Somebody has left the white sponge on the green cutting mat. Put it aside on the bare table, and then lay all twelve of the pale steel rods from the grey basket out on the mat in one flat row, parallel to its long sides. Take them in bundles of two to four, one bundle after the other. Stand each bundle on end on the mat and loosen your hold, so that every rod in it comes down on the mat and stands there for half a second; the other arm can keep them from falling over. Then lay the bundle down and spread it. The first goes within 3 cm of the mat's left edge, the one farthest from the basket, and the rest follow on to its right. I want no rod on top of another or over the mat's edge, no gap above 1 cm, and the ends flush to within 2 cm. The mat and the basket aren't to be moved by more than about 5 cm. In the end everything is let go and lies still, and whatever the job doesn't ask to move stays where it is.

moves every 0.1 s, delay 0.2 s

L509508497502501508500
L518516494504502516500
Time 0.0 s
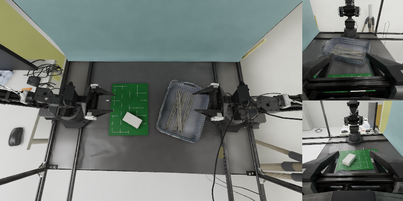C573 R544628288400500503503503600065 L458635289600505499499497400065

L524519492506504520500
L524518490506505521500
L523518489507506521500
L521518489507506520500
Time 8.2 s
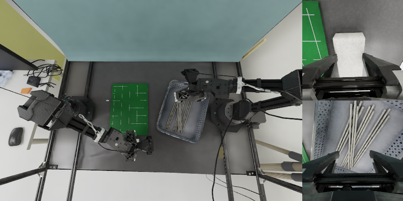C573 R547674303497600500600503505065 L472697242499600501503501400048

R501495505500504499500 L498502501
R499495504 L498502500
R498494504 L498502500
R499495504
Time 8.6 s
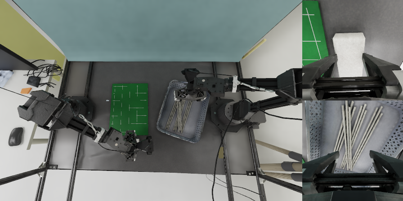C573 R548674303503600498600497500065 L472697242499600501503501400048

R499494504
R499495503
R499496502
R499497501
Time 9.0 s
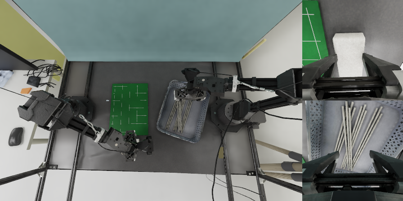C573 R548674304502600498600498499065 L472697242499600501503501400048

R500498501
hold
hold
hold
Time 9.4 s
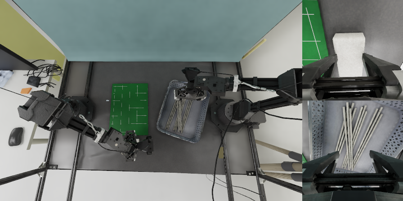C573 R548673304502600499600498499065 L472697242499600501504501400048

hold
L501499500500500500517
L500500500500500500517
L501500500500500500512
L502499500
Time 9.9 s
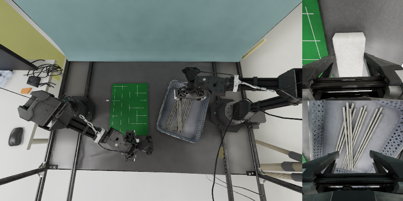C573 R548673304502600499600498499065 L471698242498600502503502400063

L502498501
L502498501
L502498501
L502492500
L502486500
L502472500
L504458499
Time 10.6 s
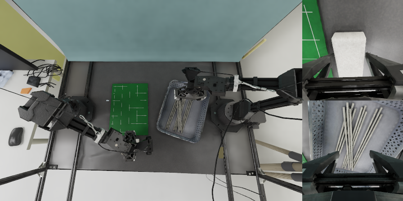C573 R548673304502600499600498499065 L470698243496600503503503400064

L505464498498500497500
R500502499500500500466 L505463498498500497500
R499503498500500500466 L504458498
R498504498500500499478 L505455498
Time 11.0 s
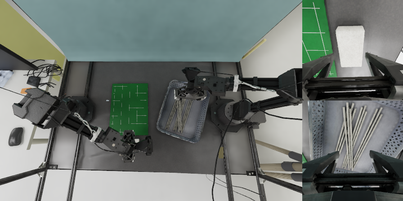C573 R548673304502600499600498499053 L470689243496600503503503400064

R498508496500500499495 L495459505504500493475
R498511493 L485462512509500489475
R498510493 L484471511509500490485
R499512492 L481474513510501489500
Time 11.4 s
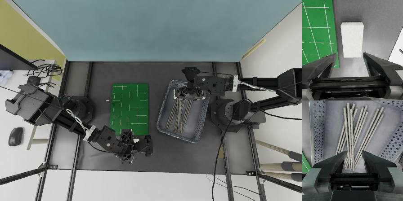C573 R547674304500600499600500498032 L469676245501600507505507400042

R500515492 L480474519511500487500
R500512493 L484477515508500489500
R500513493 L485477516508500487500
R500515492500500498500 L483475521510499484500
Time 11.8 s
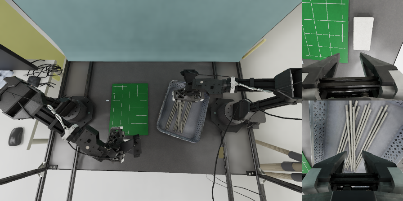C573 R546677303500600499600500498031 L462668249514597519507518402040

R499517491 L483470524510500480500
R500518490 L483470524509501479500
R500518490 L486471524508500479500
R500518491 L488472524507500479500
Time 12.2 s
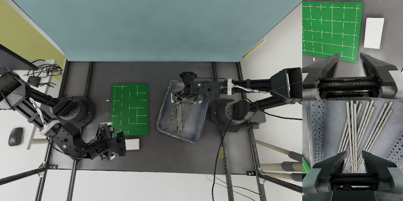C573 R544681301500600500600500497031 L456658257536589530514526405040

R500517491 L490473523506500478500
R501517492500500498500 L491474522504500478500
R501518492 L492476521503501478500
R501518493 L494478519502501479500
